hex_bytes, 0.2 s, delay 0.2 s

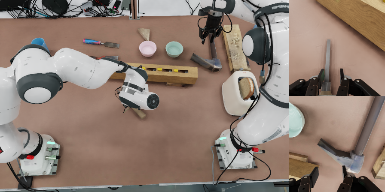R 391 899 795, -1 96 -29, 98 7 21, 54. L -90 1049 481, -39 82 43, 74 -1 68, 37. Camera 1073, 1 90 43, 100 -1 0

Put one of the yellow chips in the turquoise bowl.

7B86A18137CB84C64F6B4912810709800800800953
